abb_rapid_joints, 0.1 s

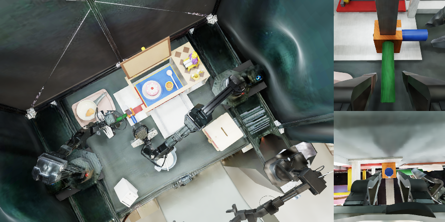R joints 12 59 -36 -64 89 120, 71 93 45, 91 4 -42, -2 100 5, 31. L joints 43 1 60 -103 27 137, 147 169 38, 1 -70 -71, -100 -2 0, 35. Camera -109 9 1459, 12 -7 -99, -48 -88 0
T_ROB_R: MoveAbsJ [12.0,59.1,-35.6,-63.6,88.6,119.5], vmax, fine, tool0;
T_ROB_R: g_MoveTo 31.3;
T_ROB_L: MoveAbsJ [42.8,0.5,60.5,-103.0,27.3,137.2], vmax, fine, tool0;
T_ROB_L: g_MoveTo 35.5;

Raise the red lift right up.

T_ROB_R: MoveAbsJ [11.1,59.6,-35.0,-65.0,87.8,120.3], vmax, fine, tool0;
T_ROB_R: g_MoveTo 31.6;
T_ROB_L: g_MoveTo 36.3;
